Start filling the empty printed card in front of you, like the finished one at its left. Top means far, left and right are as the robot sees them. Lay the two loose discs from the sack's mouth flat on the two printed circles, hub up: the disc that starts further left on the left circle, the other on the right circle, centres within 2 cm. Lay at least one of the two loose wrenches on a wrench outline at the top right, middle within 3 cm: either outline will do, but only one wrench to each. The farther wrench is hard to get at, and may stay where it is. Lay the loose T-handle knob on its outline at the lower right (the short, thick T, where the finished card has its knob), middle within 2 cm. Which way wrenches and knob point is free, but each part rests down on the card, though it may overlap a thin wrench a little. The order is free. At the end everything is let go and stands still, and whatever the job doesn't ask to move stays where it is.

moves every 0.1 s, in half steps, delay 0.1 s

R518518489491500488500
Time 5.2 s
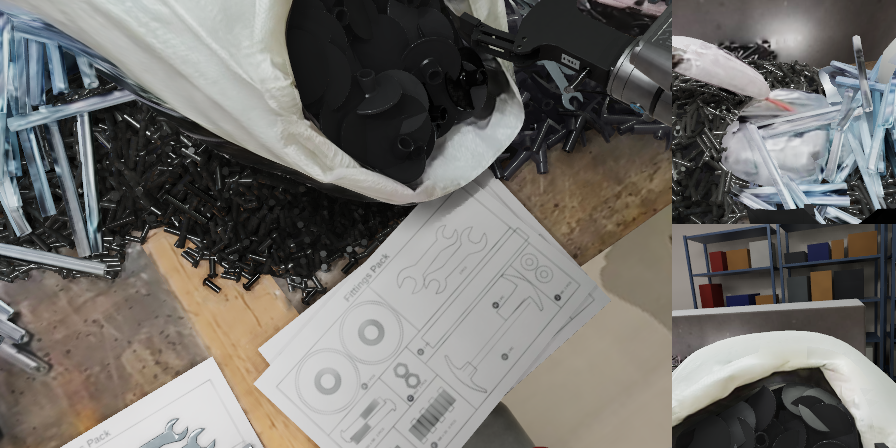C574 R536662354427527563566502575062e598651251 L389689285474556578595500532062e457649194

R535534477480500477500
R548544473479498469500
R549546472479498469500e567468521
R550546470477498467500e565466524
R553544473478498466500
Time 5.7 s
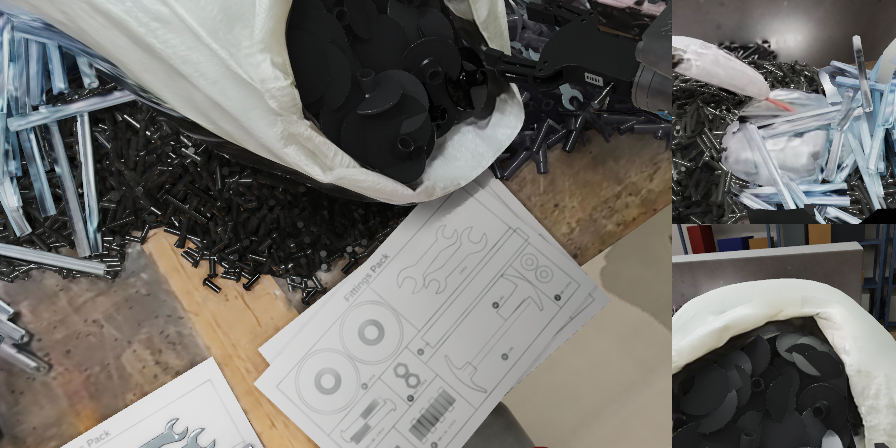C574 R546672347436555554566503575062e607647255 L389689285474556578595500532062e457649194

R551544473477498467500
R546542472477496470500
R546540472479496469500
R546540472479498469500
R546540472477498470500
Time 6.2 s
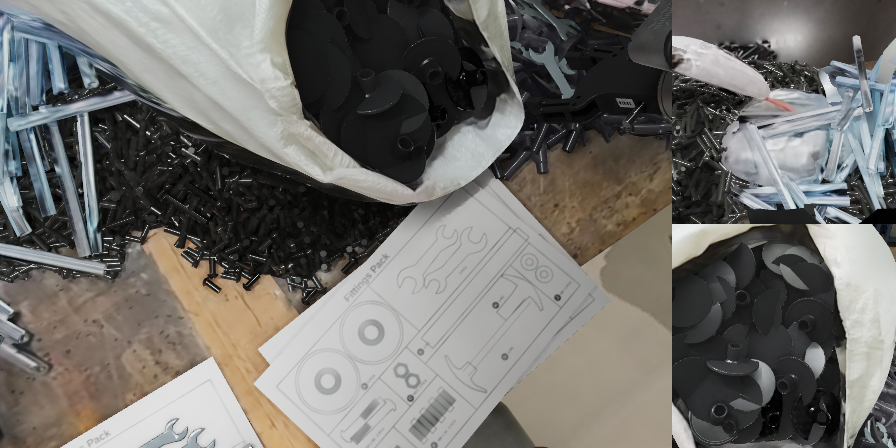C574 R558682340452578540566502575062e615640263 L389689285474556578595500532062e457649194

R547540475477498470500
R528522486487498480500
R523516490489498484500
R528524483486500482500
R529524485486498482500
